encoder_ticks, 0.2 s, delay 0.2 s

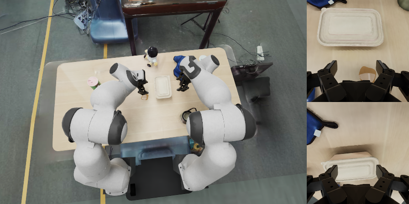R joints 24 17 -27 -126 47 127 13, 536 -187 130, -2 48 -88, -100 6 5, 75. L joints -14 21 -1 -124 -52 141 71, 536 32 99, -1 -52 -85, -100 -3 3, 75. Camera 77 11 1175, 31 -2 -95, -5 -100 0
2319,2238,1742,618,2585,3496,2193,75,1883,2282,2042,633,1455,3647,2855,75

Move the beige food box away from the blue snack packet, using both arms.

2298,2284,1760,658,2622,3486,2127,75,1887,2315,2026,666,1418,3657,2890,75
